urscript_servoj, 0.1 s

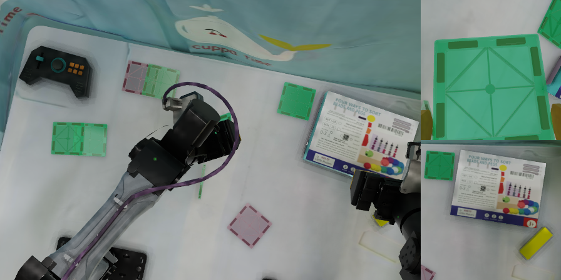R joints -12 78 98 -83 -5 -12, 279 -271 303, 47 0 -89, 3 -100 2, 93. L joints -27 87 64 -42 11 -58, 303 38 130, 30 -36 -88, 40 -79 46, 74. Camera 220 32 1087, 9 1 -100, 20 -98 1
servoj([-0.2073, 1.3590, 1.7146, -1.4511, -0.0953, -0.2147]) # right
rq_move(0) # right
servoj([-0.4767, 1.5131, 1.1255, -0.7321, 0.1845, -1.0172]) # left
rq_move(53) # left

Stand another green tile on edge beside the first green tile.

servoj([-0.4008, 1.4016, 1.0724, -0.8494, 0.3485, -1.1764]) # left
rq_move(85) # left
